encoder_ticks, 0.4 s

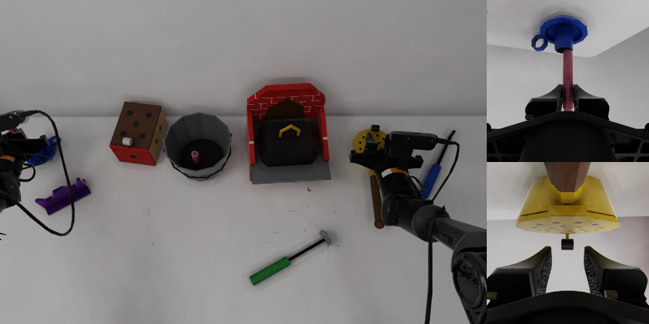R joints 3 124 -61 13 -35 -7, 541 -304 71, 90 -9 -43, 10 100 0, 35. L joints 21 124 -72 -4 -17 2, 536 489 104, 81 33 -49, -37 93 1, 14. Camera 143 -3 776, 44 0 -90, 0 -100 0
2079,3464,1352,2193,1651,1973,35,2288,3463,1225,1999,1854,2067,14

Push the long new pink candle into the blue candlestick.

2079,3464,1352,2193,1651,1973,36,2282,3491,1234,2003,1819,2061,0
